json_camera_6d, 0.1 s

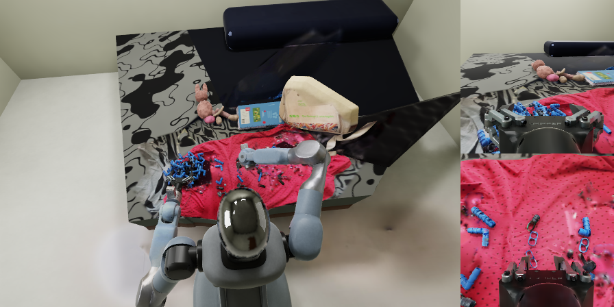R 81 88 1509, -4 24 97, 98 -16 8, 45. L -272 89 1393, 7 -66 75, 100 3 -6, 103. Camera 1365, -2 -55 -84
{"right": {"position": [0.081, 0.088, 1.509], "rotation": [-0.176, -0.957, 0.231, 0.984, -0.162, 0.078], "gripper": 0.045}, "left": {"position": [-0.272, 0.089, 1.393], "rotation": [-0.013, -0.749, -0.662, 0.998, 0.035, -0.060], "gripper": 0.103}}

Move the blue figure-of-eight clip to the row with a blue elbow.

{"right": {"position": [0.070, 0.079, 1.515], "rotation": [-0.123, -0.966, 0.227, 0.992, -0.115, 0.048], "gripper": 0.046}, "left": {"position": [-0.272, 0.089, 1.393], "rotation": [-0.012, -0.749, -0.662, 0.998, 0.035, -0.059], "gripper": 0.103}}
